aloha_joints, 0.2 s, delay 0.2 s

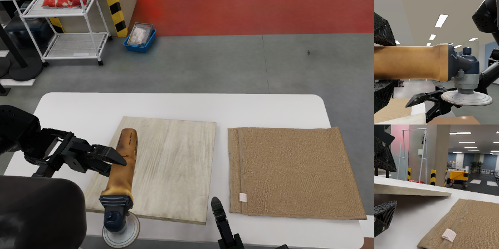R joints 51 -29 2 -122 -100 -1 16, 311 -213 105, 93 32 -20, -16 -15 -98, 49. L joints -51 48 -63 -85 -47 -70 23, 323 1 282, -23 -97 2, -5 -1 -100, 50. Camera 17 -207 886, 59 10 -80, 7 -100 -7
[-0.892, 0.841, -1.104, -1.489, -0.823, -1.220, 0.400, 0.54, 0.885, -0.500, 0.039, -2.125, -1.749, -0.014, 0.278, 0.53]

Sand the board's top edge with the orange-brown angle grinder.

[-0.892, 0.841, -1.104, -1.489, -0.823, -1.220, 0.400, 0.09, 0.901, -0.478, 0.069, -2.173, -1.425, -0.142, 0.255, 0.54]
